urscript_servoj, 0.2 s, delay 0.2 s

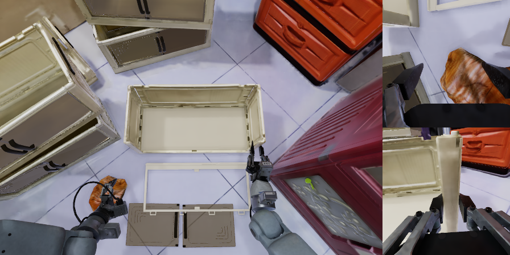R joints -53 49 -30 73 47 31 28, 527 -263 150, 96 5 -26, 6 -100 0, 25. L joints 5 -44 114 -99 -47 24 -50, 308 261 60, 58 -2 -81, -80 -16 -57, 95. Camera 323 -36 1016, 27 3 -96, 9 -100 0
servoj([-0.9277, 0.8544, -0.5301, 1.2788, 0.8190, 0.5365, 0.4856]) # right
rq_move(193) # right
servoj([0.0943, -0.7669, 1.9823, -1.7315, -0.8171, 0.4199, -0.8746]) # left
rq_move(17) # left

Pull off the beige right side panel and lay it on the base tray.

rq_move(255) # right
servoj([-0.0036, -0.6598, 2.0268, -1.9210, -0.7874, 0.5024, -0.9010]) # left
rq_move(16) # left
